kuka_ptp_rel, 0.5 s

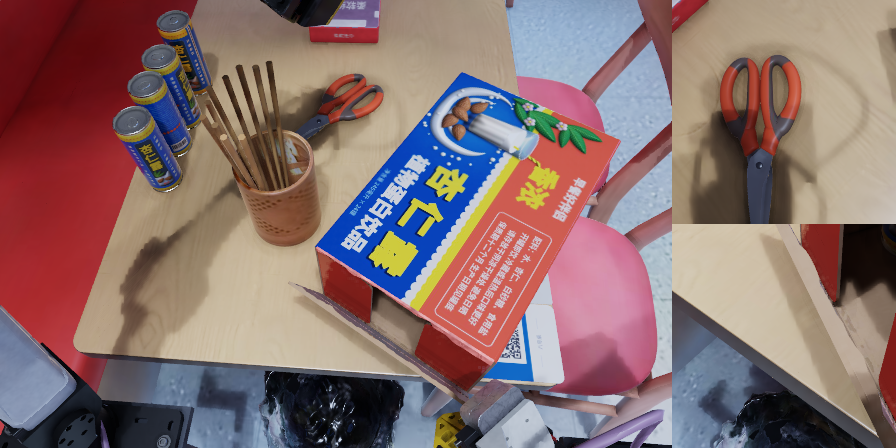R joints 119 65 26 -29 58 67, 25 -70 111, 64 59 -49, 66 -75 -4, 0. L joints -31 100 109 -58 -1 13, 392 80 300, 56 -32 -76, -64 -75 -15, 42. Camera -39 6 581, 50 8 -86, 8 -100 -5

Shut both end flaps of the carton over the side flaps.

R: PTP_REL {A1 -4.10, A2 -8.41, A3 -2.27, A4 -0.57, A5 -1.59, A6 -6.29}
L: PTP_REL {A1 7.51, A2 8.32, A3 6.29, A4 2.63, A5 9.58, A6 7.15}
L: GRIP(48.0)
